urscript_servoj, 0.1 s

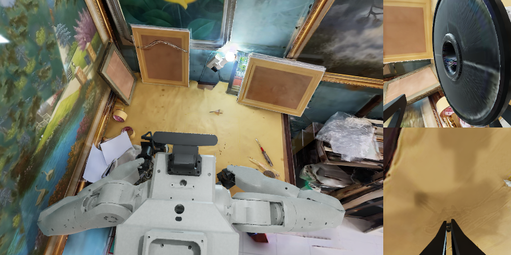R joints -10 -65 63 129 45 -27 70, 240 -210 27, 1 0 -100, 80 59 1, 5. L joints -17 54 -30 -125 -46 45 5, 444 244 137, 92 0 -38, -38 -1 -92, 89. Camera -123 -29 1325, 49 3 -87, 7 -100 1
servoj([-0.1791, -1.1373, 1.0913, 2.2466, 0.7898, -0.4698, 1.2282]) # right
rq_move(240) # right
servoj([-0.3019, 0.9481, -0.5168, -2.1817, -0.7945, 0.7808, 0.0893]) # left
rq_move(3) # left

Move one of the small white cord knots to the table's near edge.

servoj([-0.1770, -1.1336, 1.1041, 2.2406, 0.7937, -0.4548, 1.2195]) # right
rq_move(245) # right
